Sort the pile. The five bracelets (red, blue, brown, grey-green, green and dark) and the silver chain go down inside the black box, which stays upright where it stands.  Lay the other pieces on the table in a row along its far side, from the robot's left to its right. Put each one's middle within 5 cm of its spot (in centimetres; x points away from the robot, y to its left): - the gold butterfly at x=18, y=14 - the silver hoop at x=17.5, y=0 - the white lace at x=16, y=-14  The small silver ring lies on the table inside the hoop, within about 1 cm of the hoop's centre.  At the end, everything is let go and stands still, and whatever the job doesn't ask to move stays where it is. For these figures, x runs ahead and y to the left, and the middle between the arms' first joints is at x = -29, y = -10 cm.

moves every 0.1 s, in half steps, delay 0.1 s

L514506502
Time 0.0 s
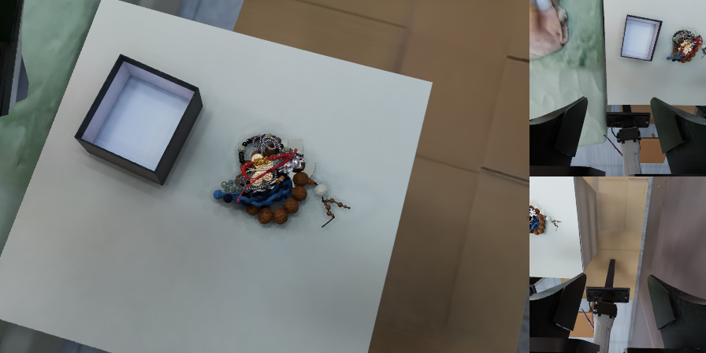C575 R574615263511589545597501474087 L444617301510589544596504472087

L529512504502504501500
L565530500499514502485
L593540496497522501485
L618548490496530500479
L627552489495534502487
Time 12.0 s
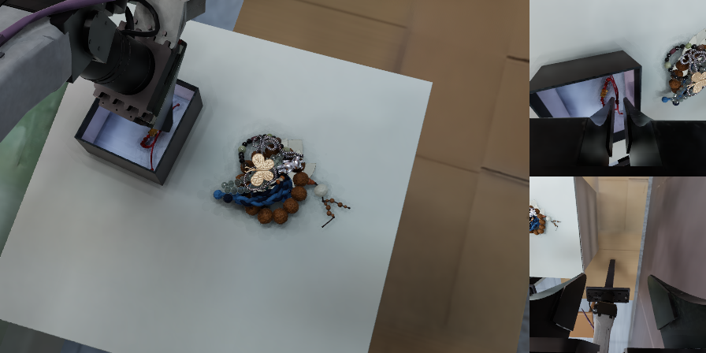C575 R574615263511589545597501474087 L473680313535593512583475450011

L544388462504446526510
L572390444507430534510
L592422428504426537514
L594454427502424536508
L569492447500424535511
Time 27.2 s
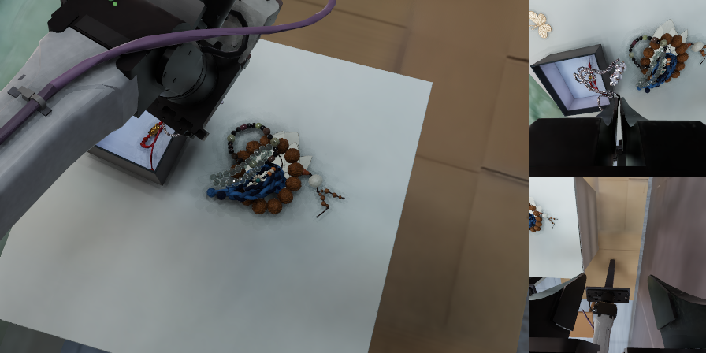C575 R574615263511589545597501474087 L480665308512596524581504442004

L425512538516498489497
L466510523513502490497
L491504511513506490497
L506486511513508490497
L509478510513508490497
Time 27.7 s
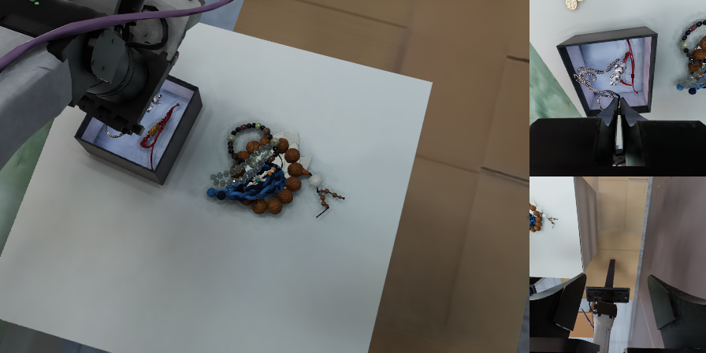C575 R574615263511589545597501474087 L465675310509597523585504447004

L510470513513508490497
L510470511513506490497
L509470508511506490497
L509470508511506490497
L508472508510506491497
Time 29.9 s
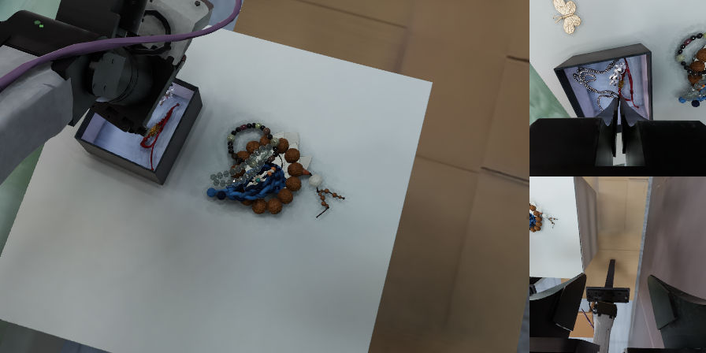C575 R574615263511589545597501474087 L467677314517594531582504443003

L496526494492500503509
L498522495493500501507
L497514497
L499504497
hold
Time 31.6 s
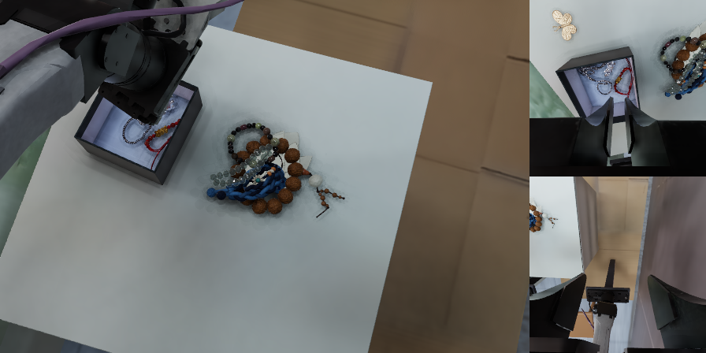C575 R574615263511589545597501474087 L477668311518595526578502438020

L617460415489498510506
L595490441491492511509
L579514464493488512505
L538530482494488513500
L511530496498488510500
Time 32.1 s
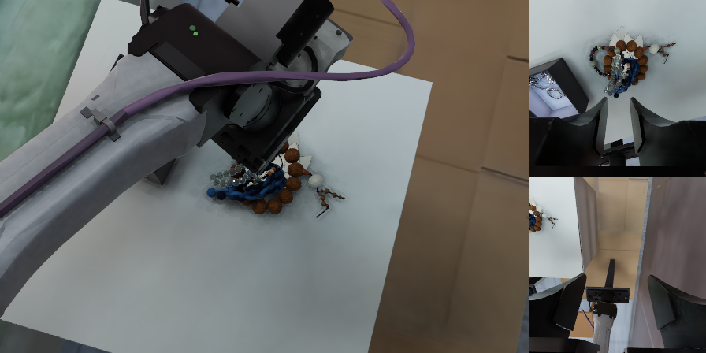C575 R574615263511589545597501474087 L499667299518596519574499433030

L496512505501490507500
L493504506504492506500
L493504506504492506500
L493504506504492506500
L494504504504494506500
L494504504504494506500
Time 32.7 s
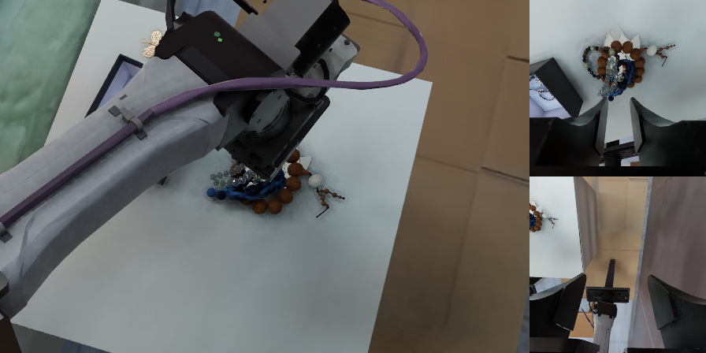C575 R574615263511589545597501474087 L500669298516597518575500434030

L496502505502494505500
L497502503
hold
hold
hold
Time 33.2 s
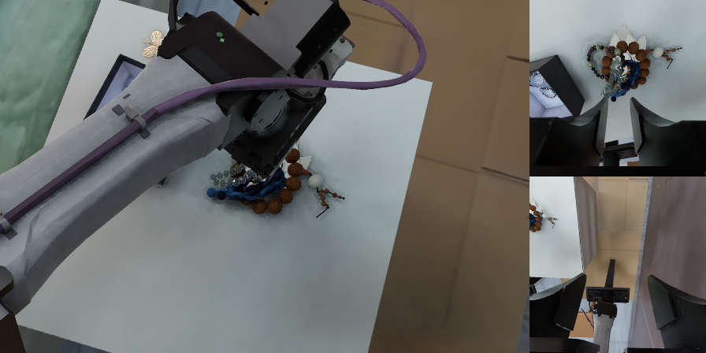C575 R574615263511589545597501474087 L499670299513597519578503437030

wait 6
L508508508501506494500
L513518514500510489500
L513542516497512486500
L510566517494514484500
L503572512491510490500
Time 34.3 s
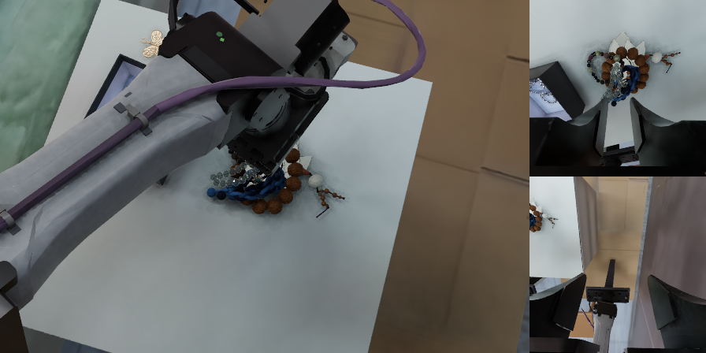C575 R574615263511589545597501474087 L500673301516597519576500435030

L507566509494508493500
L512548503496508494500
L510538498498506495500
L509528495497506497500
L505520493497506497500
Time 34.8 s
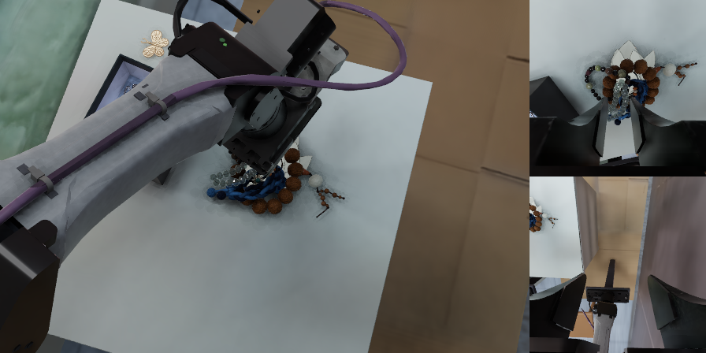C575 R574615263511589545597501474087 L500682302516597517576498435030

L505516493495506496500
L505512493497506497500
L505512493497506497500
L505512493497506497500
L503512493497506497495
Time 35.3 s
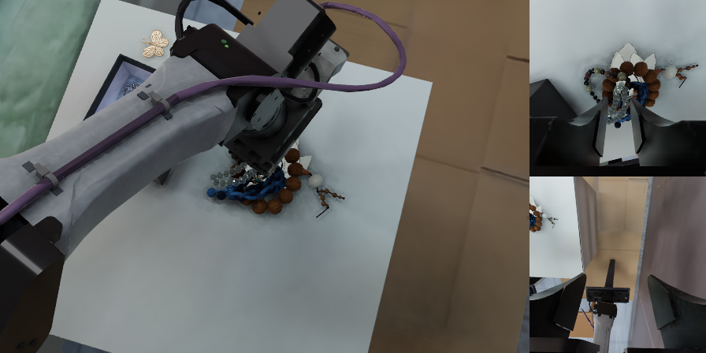C575 R574615263511589545597501474087 L500683302517597516575498434030

L501510492496504498495
L502504496499502497492
L501500498499500497492
L500500500500500500492
L500498500500500500492
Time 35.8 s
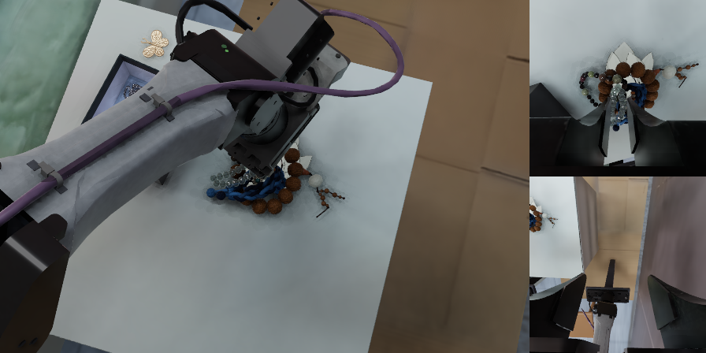C575 R574615263511589545597501474087 L500684301519597515574496433021

L498498499500500500495
L498498499500500500495
L500498500500500500506
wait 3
L498486499
L497474497497500501500
L493440497
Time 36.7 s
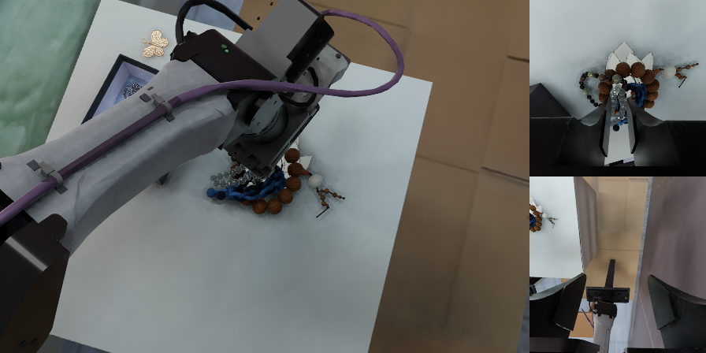C575 R574615263511589545597501474087 L500684301519597515574496433020

L492406499
L463382515502498496500
L430370526501494494500
L388394537502494490500
L371422542503496488500
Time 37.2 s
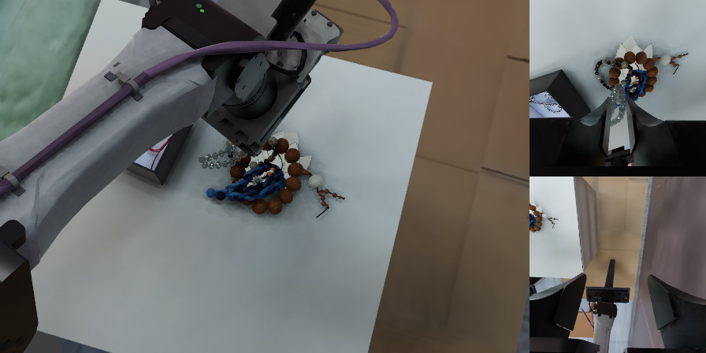C575 R574615263511589545597501474087 L495671306520597514575494434020

L365458540503498488500
L371482538502498490500
L395510527501498492500
L421522523503496493500
L458526506502500494500
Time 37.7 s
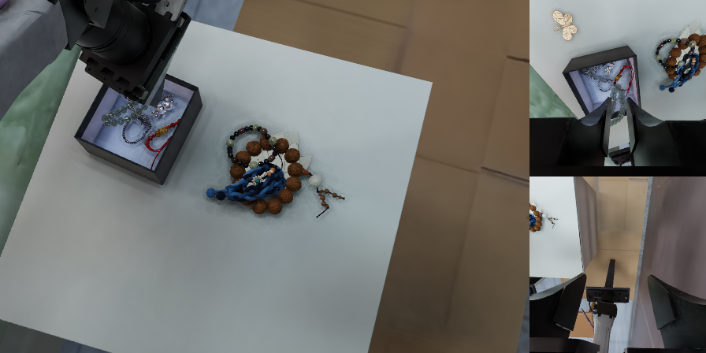C575 R574615263511589545597501474087 L466670316524596516582489443020

L485522500502502496500
L502508501504504495500
L506500502506502496500
L507494505505502498500
L507490505
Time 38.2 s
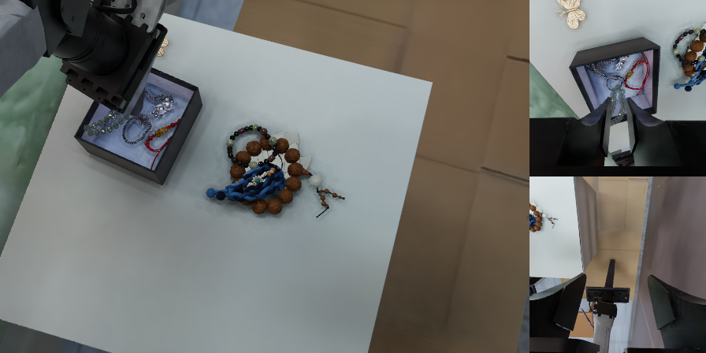C575 R574615263511589545597501474087 L464674315525596515581488443020

L505488504
L504488506
L504488506
L503488503
L503488503
L503490503
L503490503
L503490503
L503490503
L503492503
L501496503
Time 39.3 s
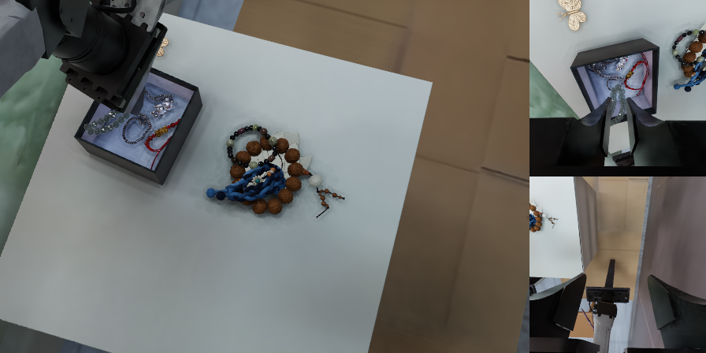C575 R574615263511589545597501474087 L464673316525595516581488443020

hold
hold
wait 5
L503510503
L506522507499496502500
L506542507498496504500
